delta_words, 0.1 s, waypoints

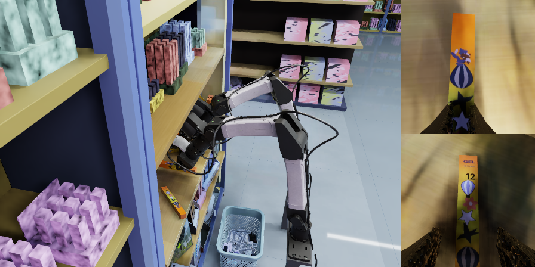R -87 767 1123, -66 74 -14, -20 0 98, 55. L -82 743 958, -55 81 19, 33 0 94, 13. Camera 783, 0 53 85, 100 0 0

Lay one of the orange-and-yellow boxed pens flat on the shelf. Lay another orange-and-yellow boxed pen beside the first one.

R right 20 up 58 away 4 tipaway 0 open 1 L up 5 tipleft 1 close 13
